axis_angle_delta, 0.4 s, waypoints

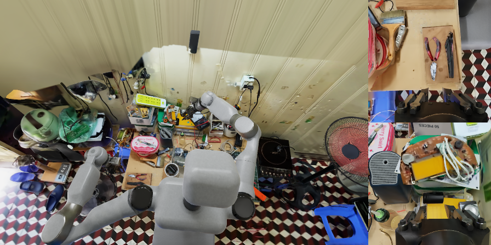R 610 88 181, -2 53 -85, 100 3 0, 34. L 187 448 153, -1 -17 -99, -100 3 0, 26. Camera -97 41 1416, 47 2 -88, 9 -100 2

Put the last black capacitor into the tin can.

right position: 0.0 0.6 -1.0; rotation: 0.92 -0.03 0.38 0.2; gripper: 3.4
left position: 0.0 0.0 0.0; rotation: 0.25 -0.59 0.76 0.1; gripper: 2.7
